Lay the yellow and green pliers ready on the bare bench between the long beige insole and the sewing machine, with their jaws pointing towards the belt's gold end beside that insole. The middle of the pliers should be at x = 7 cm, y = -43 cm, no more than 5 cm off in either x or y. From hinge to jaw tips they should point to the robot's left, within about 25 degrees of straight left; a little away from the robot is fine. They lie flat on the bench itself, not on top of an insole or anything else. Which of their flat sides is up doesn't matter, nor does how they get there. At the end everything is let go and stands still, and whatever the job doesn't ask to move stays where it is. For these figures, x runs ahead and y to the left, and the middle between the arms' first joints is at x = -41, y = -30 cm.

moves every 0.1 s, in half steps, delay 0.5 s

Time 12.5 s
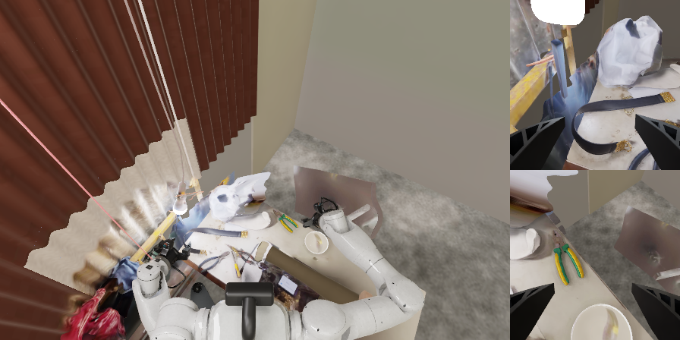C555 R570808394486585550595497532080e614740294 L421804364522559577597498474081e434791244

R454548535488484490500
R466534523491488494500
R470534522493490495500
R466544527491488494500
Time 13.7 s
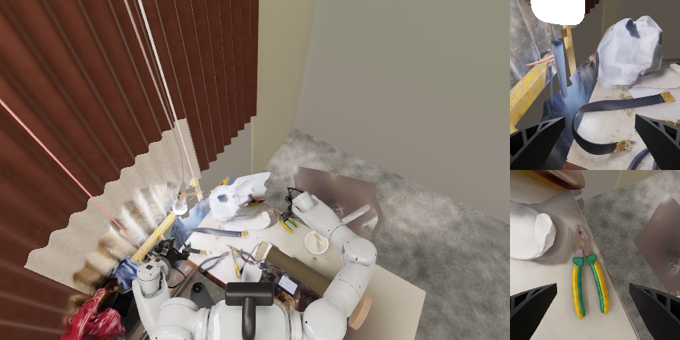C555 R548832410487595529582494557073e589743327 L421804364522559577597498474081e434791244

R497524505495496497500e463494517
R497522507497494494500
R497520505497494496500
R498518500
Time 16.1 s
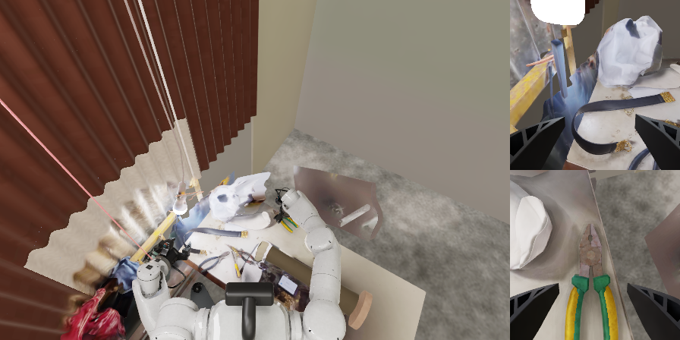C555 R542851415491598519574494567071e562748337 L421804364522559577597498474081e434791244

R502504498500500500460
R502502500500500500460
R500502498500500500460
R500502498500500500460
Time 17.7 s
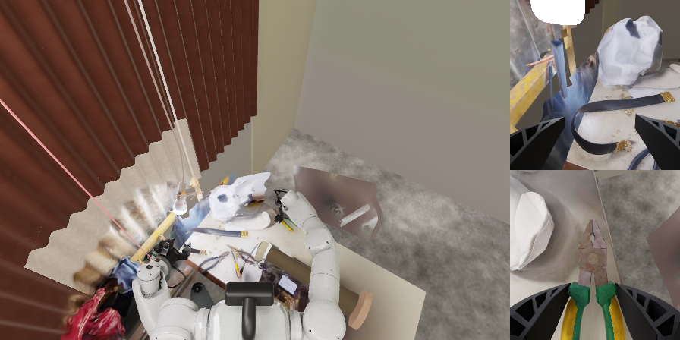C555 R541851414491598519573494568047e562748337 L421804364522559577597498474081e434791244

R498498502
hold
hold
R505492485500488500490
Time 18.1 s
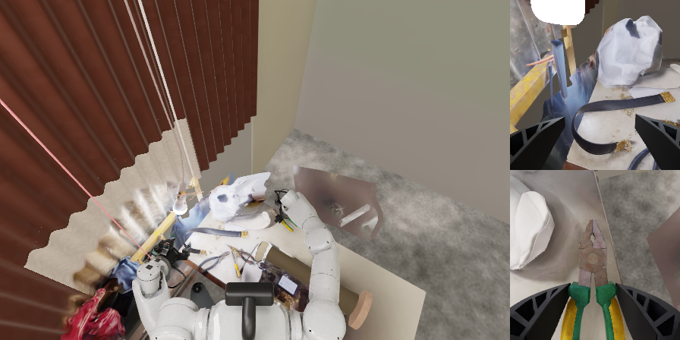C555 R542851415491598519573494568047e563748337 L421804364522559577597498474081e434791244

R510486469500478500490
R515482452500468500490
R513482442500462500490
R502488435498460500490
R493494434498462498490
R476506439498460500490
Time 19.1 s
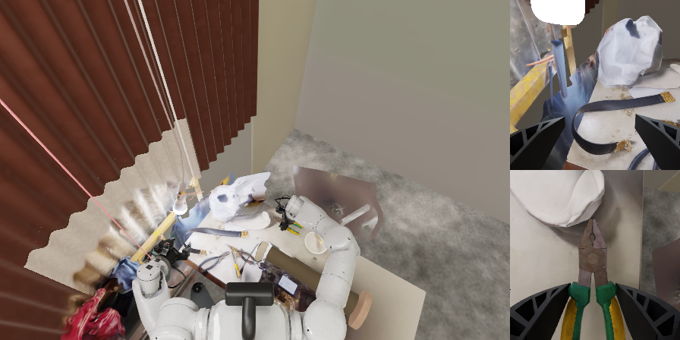C555 R543847402485598516548493587047e577738335 L421804364522559577597498474081e434791244

R470528481498476498490
R484520489500486498490
R487514494500488500490
R487516496500488500490
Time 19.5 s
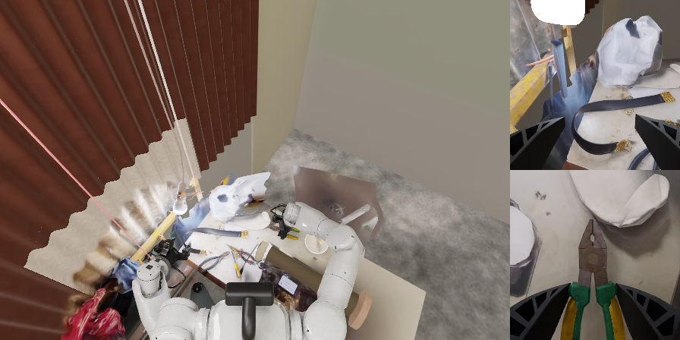C555 R538848394482598512528494596047e579735334 L421804364522559577597498474081e434791244

R487516494498490500490
R489514494498492500490
R491510496500492498490
R491510496500492498490
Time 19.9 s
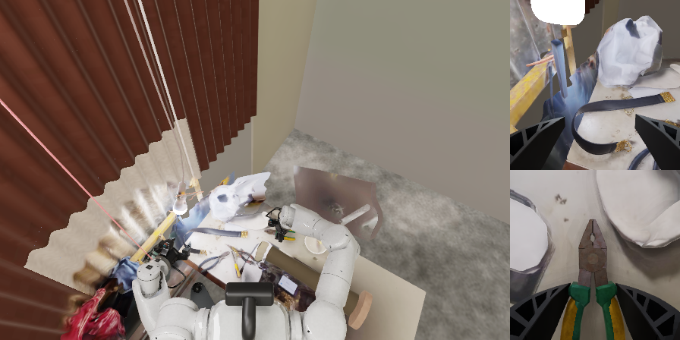C555 R534852392481598509515493599047e576737335 L421804364522559577597498474081e434791244

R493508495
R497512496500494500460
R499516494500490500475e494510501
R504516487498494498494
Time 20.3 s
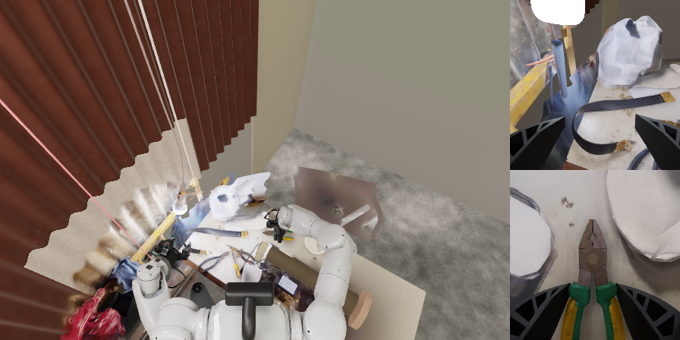C555 R531854392480598508509494599047e574738336 L421804364522559577597498474081e434791244

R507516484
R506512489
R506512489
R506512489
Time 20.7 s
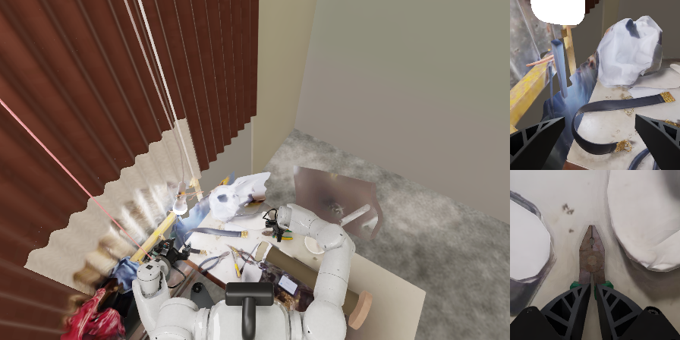C555 R529854393479597508504492600003e573738337 L421804364522559577597498474081e434791244

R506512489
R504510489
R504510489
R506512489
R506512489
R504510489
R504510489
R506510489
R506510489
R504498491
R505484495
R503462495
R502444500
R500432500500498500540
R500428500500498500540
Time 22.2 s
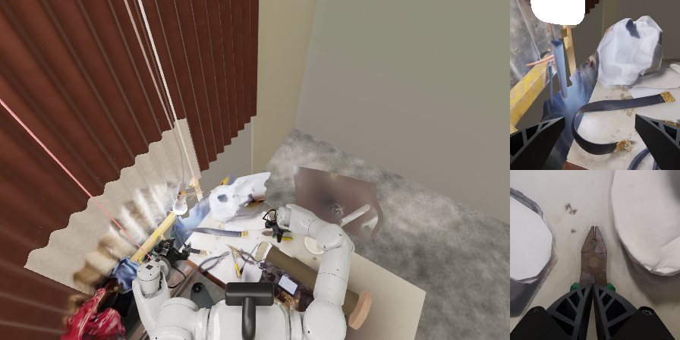C555 R530854393479597508503493600000e572738337 L421804364522559577597498474081e434791244

R500440500500500500540
R500454498500500500535
R497476496498500500522
R498490498498500500510
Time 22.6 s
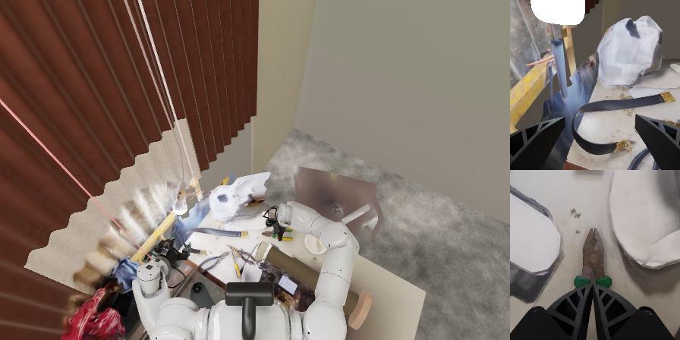C555 R530844392480598507502494600010e575732336 L421804364522559577597498474081e434791244

hold
hold
hold
hold
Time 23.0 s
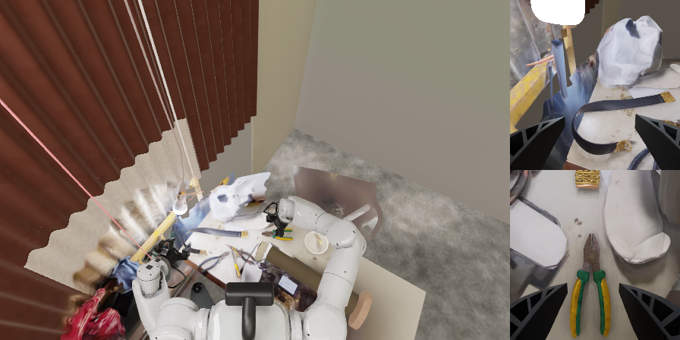C555 R530835392480598507502494600058e578726335 L421804364522559577597498474081e434791244

hold
hold
hold
hold
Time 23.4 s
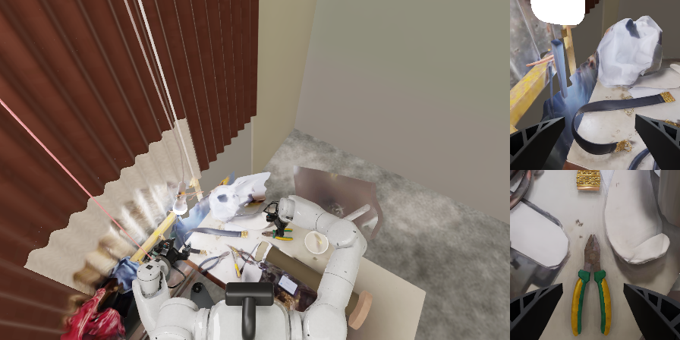C555 R530835392480598506502494600063e578725335 L421804364522559577597498474081e434791244

hold
hold
hold
hold
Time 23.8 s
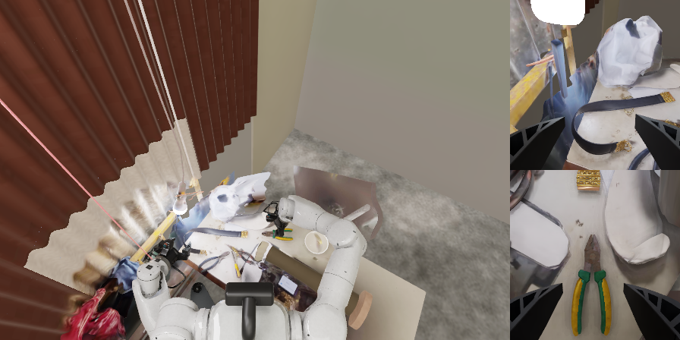C555 R530835392480598506502494600063e578725335 L421804364522559577597498474081e434791244

hold
hold
hold
hold
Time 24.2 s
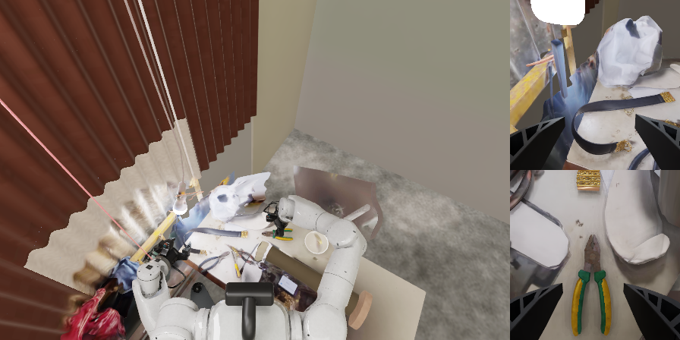C555 R530835392480598506502494600063e578725335 L421804364522559577597498474081e434791244

done
